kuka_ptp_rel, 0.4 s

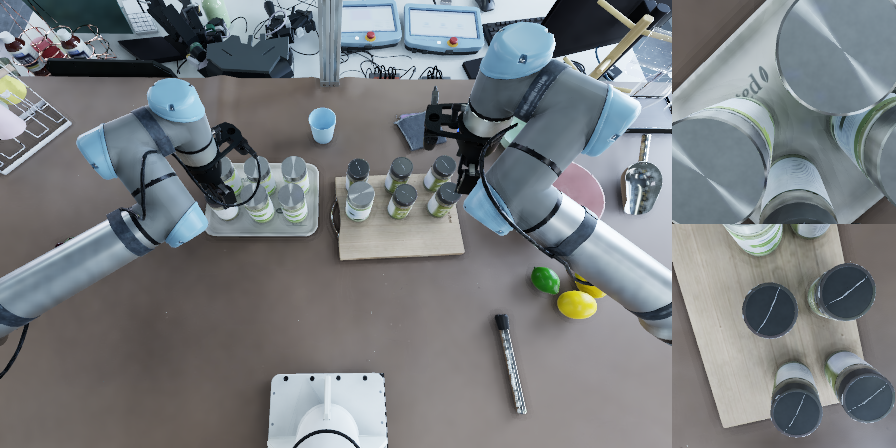R joints 51 -55 104 -115 119 -34, 531 -293 210, -3 -13 -99, 98 -20 0, 88. L joints -46 -125 -90 -82 -122 -7, 531 272 98, -10 10 -99, -68 -74 -1, 74. Camera 197 -10 814, 34 -2 -94, -1 -100 1

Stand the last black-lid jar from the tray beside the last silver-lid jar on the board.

R: PTP_REL {A1 -0.78, A2 -2.78, A3 2.42, A4 4.90, A5 -2.19, A6 -33.85}
R: GRIP(87.6)
L: PTP_REL {A1 -0.41, A2 -0.08, A3 -0.88, A4 1.06, A5 -0.25, A6 0.33}
L: GRIP(21.9)
